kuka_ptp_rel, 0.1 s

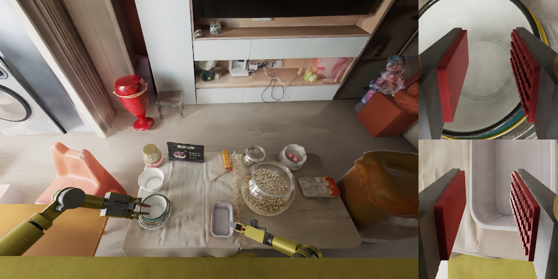R joints -122 90 -125 102 3 -33 -146, 316 -122 129, 45 56 -69, -5 -76 -65, 27. L joints -81 -68 111 -98 -49 60 81, 378 300 147, 17 -57 -80, -98 -1 -20, 26. Torso joints 161. Base. Camera 60 1 1022, 66 0 -75, 0 -100 0

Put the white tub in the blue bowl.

L: PTP_REL {A1 -0.59, A2 -0.12, A3 0.18, A4 0.63, A5 1.06, A6 0.19, A7 -0.02}
L: GRIP(27.3)
